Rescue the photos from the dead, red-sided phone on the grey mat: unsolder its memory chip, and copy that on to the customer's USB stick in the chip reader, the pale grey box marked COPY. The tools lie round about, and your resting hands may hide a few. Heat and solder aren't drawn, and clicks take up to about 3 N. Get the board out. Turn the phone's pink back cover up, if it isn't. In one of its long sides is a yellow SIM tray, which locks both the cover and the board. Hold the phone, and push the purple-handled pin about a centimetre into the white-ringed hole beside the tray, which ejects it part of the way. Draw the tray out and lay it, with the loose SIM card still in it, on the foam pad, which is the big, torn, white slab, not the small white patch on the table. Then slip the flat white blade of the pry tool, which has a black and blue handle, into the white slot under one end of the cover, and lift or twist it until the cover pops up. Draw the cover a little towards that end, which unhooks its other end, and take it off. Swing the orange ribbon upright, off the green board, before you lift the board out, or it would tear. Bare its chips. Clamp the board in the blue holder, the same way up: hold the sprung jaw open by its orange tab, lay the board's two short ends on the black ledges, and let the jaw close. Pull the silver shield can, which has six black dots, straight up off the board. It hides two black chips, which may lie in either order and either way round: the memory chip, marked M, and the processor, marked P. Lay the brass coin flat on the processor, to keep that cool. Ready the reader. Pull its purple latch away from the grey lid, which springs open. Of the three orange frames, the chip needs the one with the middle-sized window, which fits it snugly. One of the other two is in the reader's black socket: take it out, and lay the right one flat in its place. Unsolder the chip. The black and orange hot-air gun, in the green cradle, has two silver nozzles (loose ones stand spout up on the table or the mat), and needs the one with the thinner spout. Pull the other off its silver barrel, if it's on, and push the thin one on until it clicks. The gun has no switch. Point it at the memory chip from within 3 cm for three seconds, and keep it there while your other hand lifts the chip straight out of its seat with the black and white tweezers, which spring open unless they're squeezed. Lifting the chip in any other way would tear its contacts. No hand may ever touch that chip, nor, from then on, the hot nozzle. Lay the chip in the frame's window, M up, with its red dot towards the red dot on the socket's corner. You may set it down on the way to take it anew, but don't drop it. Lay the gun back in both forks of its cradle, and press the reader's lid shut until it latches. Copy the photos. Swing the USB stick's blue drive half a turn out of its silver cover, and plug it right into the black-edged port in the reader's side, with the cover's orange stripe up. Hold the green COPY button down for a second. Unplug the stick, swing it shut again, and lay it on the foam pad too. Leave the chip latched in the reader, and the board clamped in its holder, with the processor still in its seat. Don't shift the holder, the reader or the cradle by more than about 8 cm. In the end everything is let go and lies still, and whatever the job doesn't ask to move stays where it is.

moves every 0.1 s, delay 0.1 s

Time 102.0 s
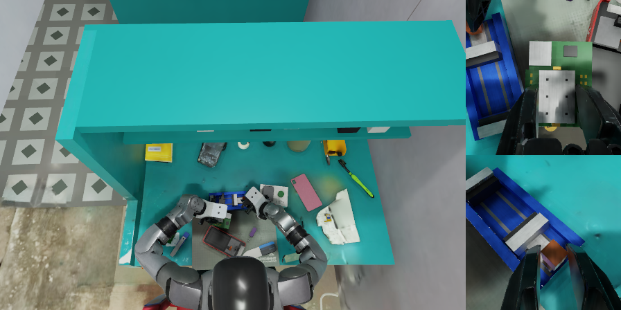C567 R512790327443566549565500576021e564746267 L492782304552584488476501403029e441736274

R506504500 L506495540499483497490e519505513
R507504499499502498490 L503498532500486498490e515505509
R507505499498502497490 L501503529501488499490
R507505499498502497490 L501507529501488499490
R507504500499502498490 L501510522501492498490
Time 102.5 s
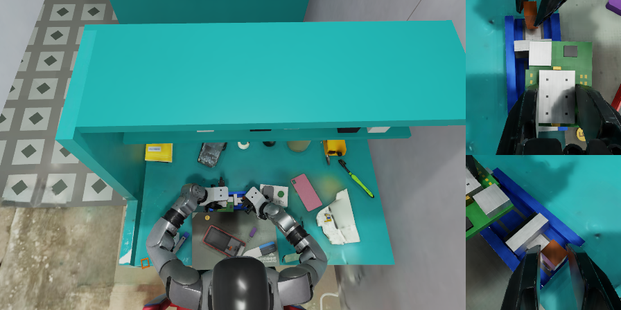C567 R512790327443566549565500576021e564746267 L495783318557582498498499400029e448739279

R506504500 L500511514501496499490
R506504500 L499506508
R507504500499502498490 L500500505
R507504499499502498490 L501497503
R507504499499502498490 L502496503
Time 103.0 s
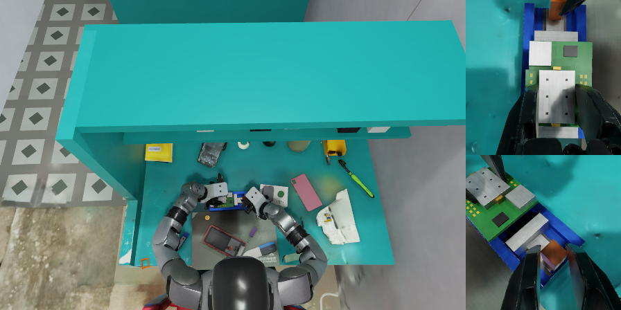C567 R512790327443566549565500576021e564746267 L494787322558582501504499400029e452740280

R507505499499502497490 L502496503
R506505499499501497490 L502496502
R506504500499501498490 L502495502
R506504500499502498490 L502495502
R507505499498502497490 L502495502
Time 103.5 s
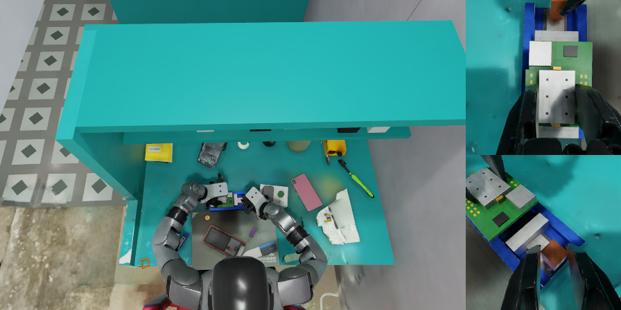C567 R512790327443566549565500576021e564746267 L494787322558582501504499400029e452740280

R507505499498502497490 L502495503
R506504500 L501496503
R506504500 L501496503
R506504500 L502495502
R506504500 L502495502
R506504500 L502495502
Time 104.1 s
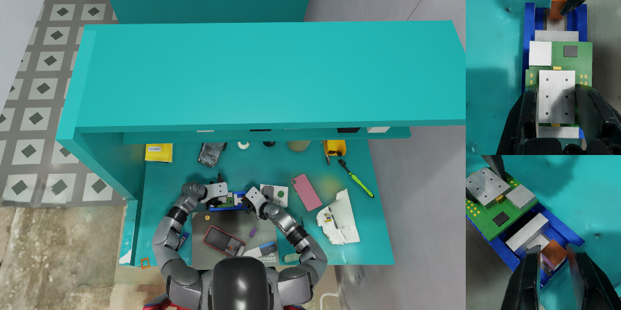C567 R512790327443566549565500576021e564746267 L494787322558582501504499400029e452740280

R506504500 L501496503
R506504500 L501496503
R506504500 L501496502
R506504500 L502495502
R506504500 L502495502
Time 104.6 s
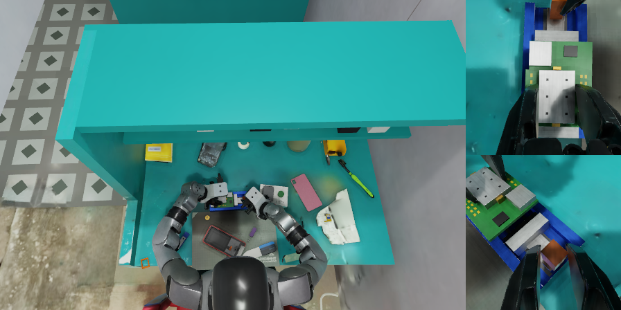C567 R512790327443566549565500576021e564746267 L494787322558582501504499400029e452740280

R506504500 L501496502
R506504500 L501496502
R506504500 L501496502
R506504500 L501495503
R506504500 L501495503
R506504500 L501496502
R506504500 L501497502
R506504500 L501497502
R506504500 L501497502
R506504500 L501497502
R506504500 L501497502
R506504500 L501496502
R506504500 L501497502
R506504500 L501498501
R506504500 L501498501
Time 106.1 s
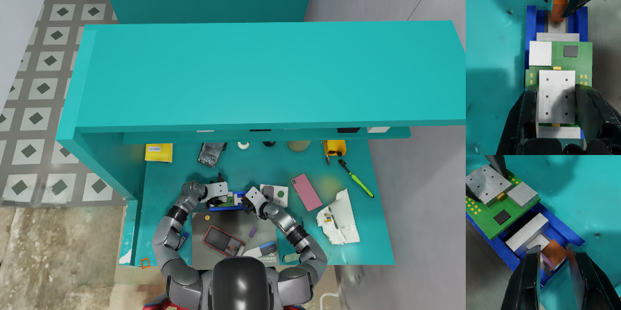C567 R512790327443566548565500576021e564746267 L495787322558582502504500400029e452740280

R506503500 L502502501
R506503500 L503506500500500500490
R505503500 L500506501
R505503500 L497505500
R505503500 L496504500500500502490
R505503500 L497504499500500505490
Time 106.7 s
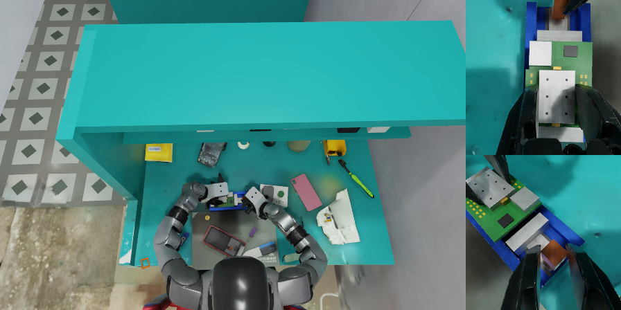C567 R512790327443566548565500576021e564746267 L495788322558582502504500400029e453740281

R505503500 L498504500500499507490
R505503500 L499503500500499508490
R505503500 L499502501500499506490
R505503500 L498501501500500504490
R502502500
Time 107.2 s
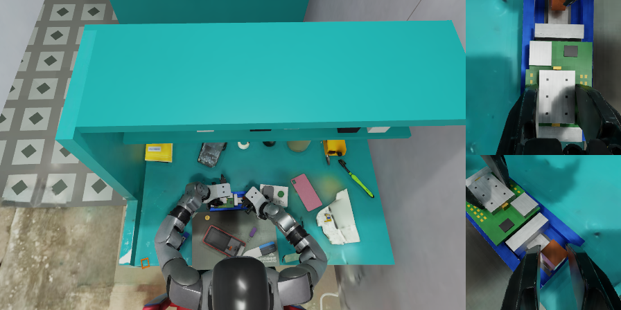C567 R512790327443567548565500576021e564746267 L495790322551586502504499400029e454740281

R499501500 L498499501
R496501500 L499499501
R494500500 L498499502
R496500501 L498499502
R498500501 L498499501
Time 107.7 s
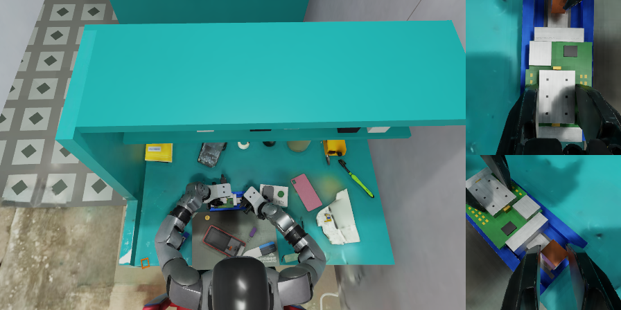C567 R512790327445568549566499575021e563746268 L495790322551586501504499400029e454740281

R499500500501500500514 L498499502
R499500500501500500513 L499499502
R496497501501499502508 L498499501
R490493501502497503500 L498499501
R490493501502497503500 L499499501
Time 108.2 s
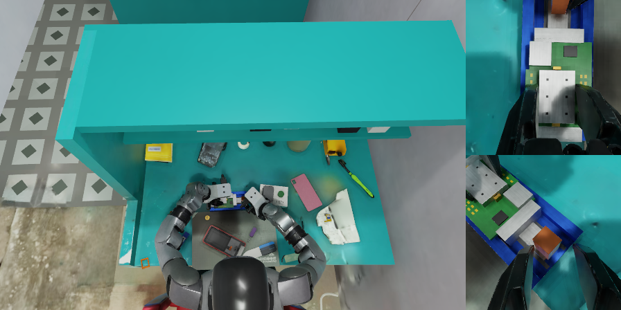C567 R514792326449571549568498574032e563747268 L495790322551586501504499400029e454740281

R491493502503497503500 L498499501
R490492502503497503500 L498499501
R490492503503498504500 L499499501
R490482502503498504500 L498499501
R490473502503498504500 L498499501
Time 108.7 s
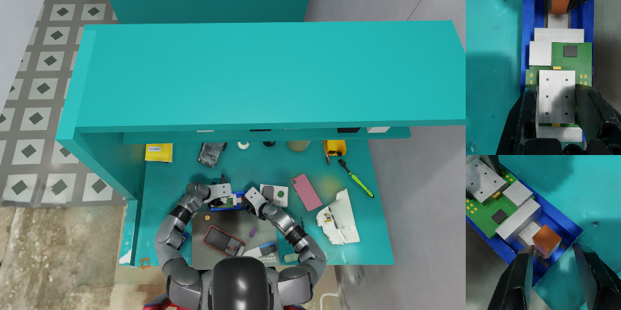C567 R514792326449571549568498574032e564746268 L495790322551586501504499400029e454740281

R489468502503497504500 L499499501
R489469502502497504500 L498499501
R489478502502497504500 L498499501
R489485501502498504500 L499499501
R490489502503498504500 L498499501
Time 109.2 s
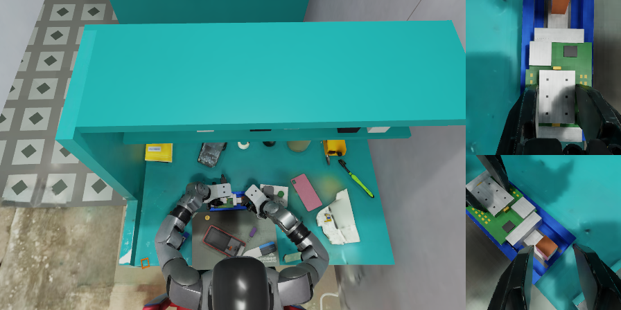C567 R514785326449572548567498574032e565745269 L495790322551586501504499400029e454740281

R490489503503498505500 L498499501
R490490502503498505500 L499499501
R490490502503498504500 L498499501
R490491502503498504500 L498499501
R490491502502498504500 L499499501
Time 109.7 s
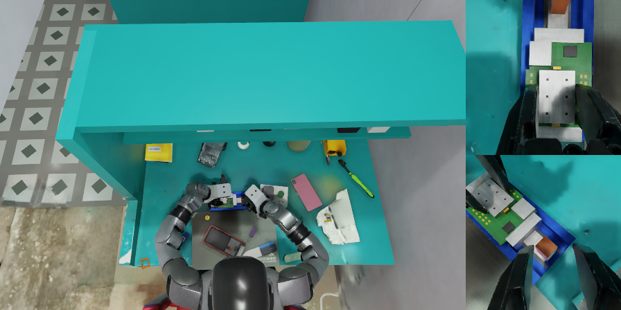C567 R514784326449571549567498574032e565745269 L495790322551586501504499400029e454740281

R490491502502498504500 L499499501
R490491502502498504500 L498499501
R490490503503498505500 L498499501
R489490503503497505500 L499499501
R489490503503497505500 L498499501
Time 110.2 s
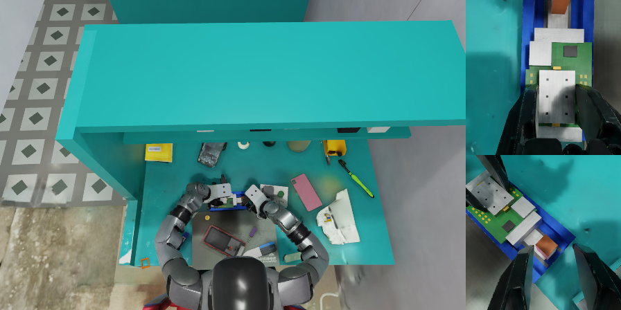C567 R514784326450572548567498574032e565745269 L495790322550586502504499400029e454740281

R491491503503498504500 L498499501
R491491503503498504500 L499499501
R491491503503498504500 L498499501
R490491503503498504500 L498499501
R491491503503498504500 L498499501
R491491502503498504500 L498499501
R491491502503498504500 L498499501
R491491502503498504500 L498499501
R490491502503498504500 L499499501
R490491502503498504500 L499499501
R492493502502498503500 L498500501
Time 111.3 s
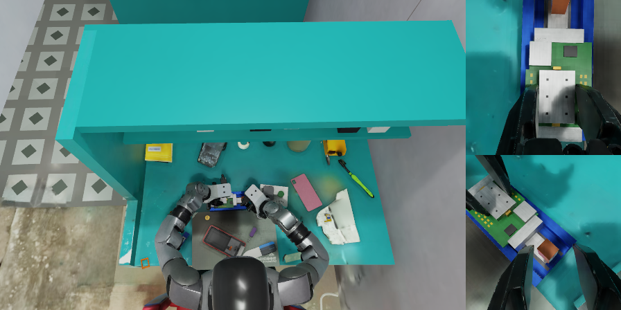C567 R514784326448570549567498574032e565745269 L495790322550586502504499400029e454740281

R493494502502498503500 L498499501
R493494502502498503500 L499499501
R494494502502499502500 L498501501500500499490
R494495501 L498503501500500497490
R494495501 L498504501500500496490
R493494501501498503500 L499505501500499495490
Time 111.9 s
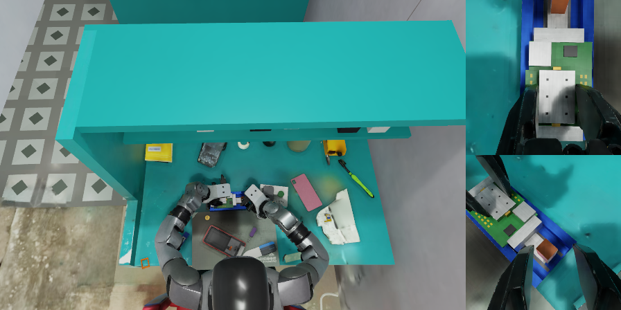C567 R513784326448570549567498574032e565745269 L494790322552586501503500400029e454740281

R493494501501498503500 L499505501500498497490
R494494502501498503500 L499505500
R494494502502499502500 L499505499
R494494502502499502500 L499505499
R494494502502499502500 L499502499499498501490
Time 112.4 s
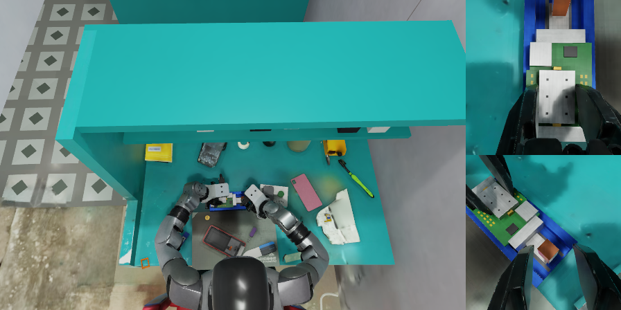C567 R513784326448570549567498574032e565745269 L494790323555584501502500400029e454740281

R493494501501498503500 L499499499499498503490
R493494501501498503500
R494494502502499503500
R494494502502499502500
R494494502502499502500
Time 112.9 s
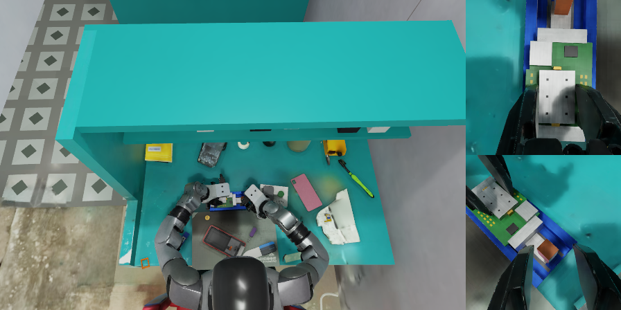C567 R513784326448570549567498574032e565745269 L494790323553585502505500400029e454740281

R494494502501499502500
R493494501502498503500
R493494501502498503500
R493494502502498503500
R494495501
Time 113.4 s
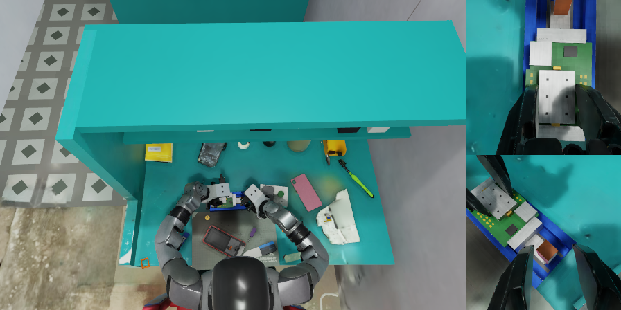C567 R513783326448570549567498574032e565745269 L494790323552585502504500400029e454740281

R495495501
R494495502
R494495502
R494495502
R494495501
R494495501501499502500
R495495501
R495496501
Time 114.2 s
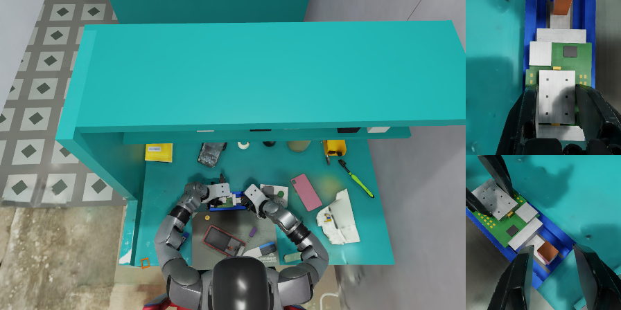C567 R513783326448570549567498574032e565745269 L494790322552585502504500400029e454740281

R495495501
R495495501
R495495501
R495495501
R495495501
R495495501502499502500
R495495501502499502500
R496496502
R498498501
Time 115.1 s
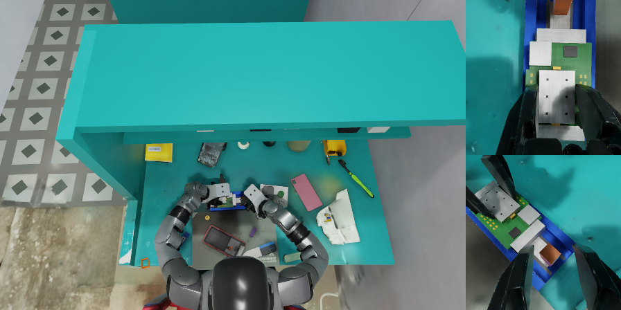C567 R512783326447569549566498575032e565745269 L494790322552585502504500400029e454740281

R498498501
R498498501
hold
hold
L500497500
L501494501
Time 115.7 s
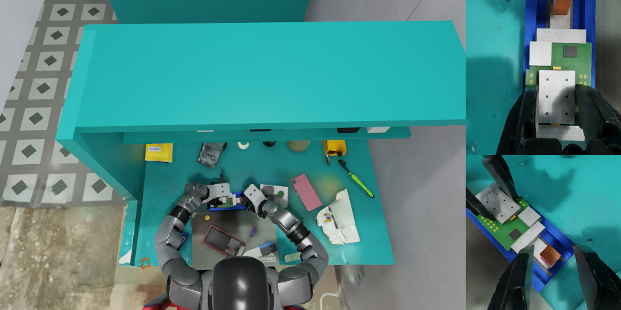C567 R512782326446569549566498575032e565745269 L494790322552585502504500400029e453740281

L501489501
L501486501
L504481496
L506477492
L506480486
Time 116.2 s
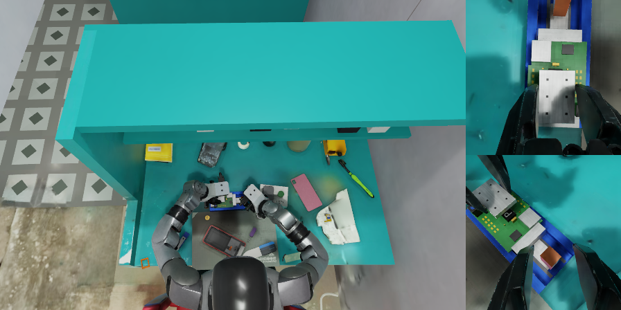C567 R512782327446568549566498575032e565745269 L493785322550586502505500400029e451738281

L507487481
L506496479500502498490
L506500480
L505507478
L505513475
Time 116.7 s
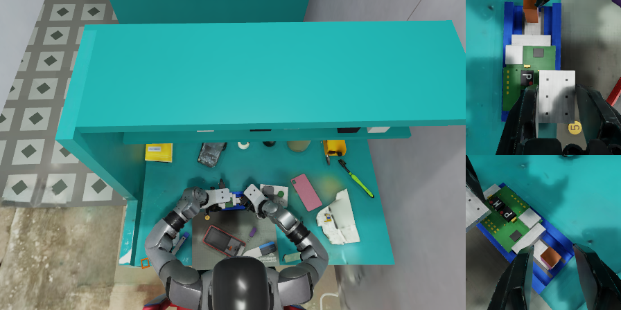C567 R512782327446568549566498575032e565745269 L493783314551586501503499400029e447739277

L505514480
L505513486501501498490
L504517489
L504522488
L504522492
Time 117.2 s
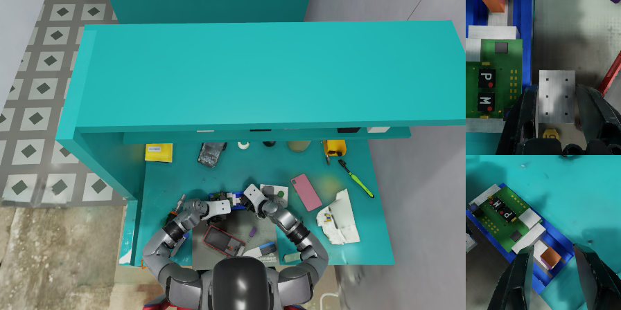C567 R512782327446568549566498575032e565745269 L494790306552586501503499400029e445743272

L505519495
L505512497
L504506497
L504502497
L505502497
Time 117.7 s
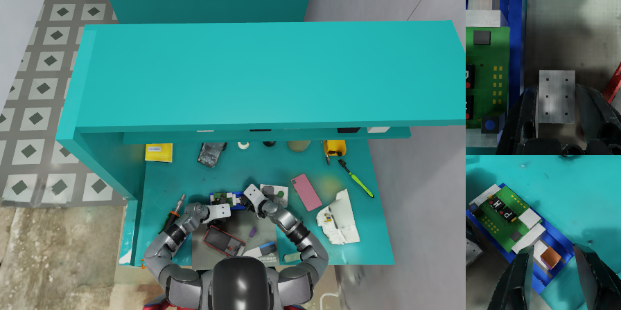C567 R512782327446568549566498575032e565745269 L494795305551586501503499400029e446745270

L504502497
L504501497
L505501497
L504501497
L504501497
L504501497
L504501497
L504501497
L503501497
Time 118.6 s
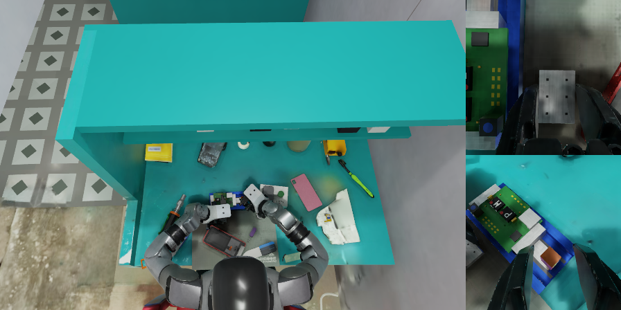C567 R512782327446568549566498575032e565745269 L495796305552585501503499400029e446745270

L502500499
hold
L502499500
L502499500
L502499500
L502499500
L502499500
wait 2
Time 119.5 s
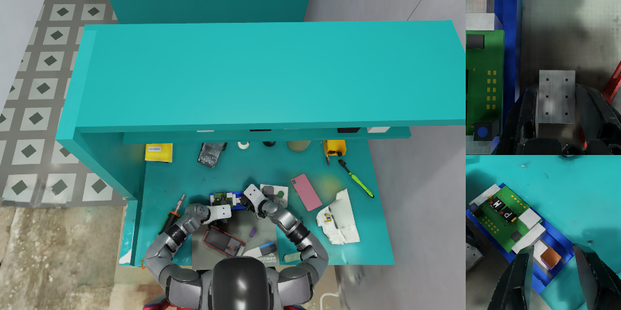C567 R512782327446568549566498575032e565745269 L495796305552585500503499400029e446746269

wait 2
L500503501
L501506502
L500505502499500500514
L499503500499500500512
L499501500500501500509
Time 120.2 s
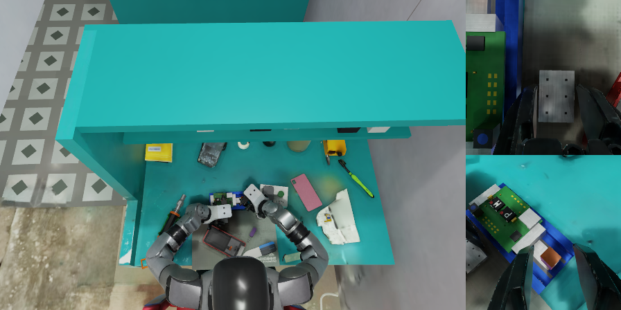C567 R512782327446568549566498575032e565745269 L496797305553585501503499400035e447746270

hold
hold
hold
hold
hold
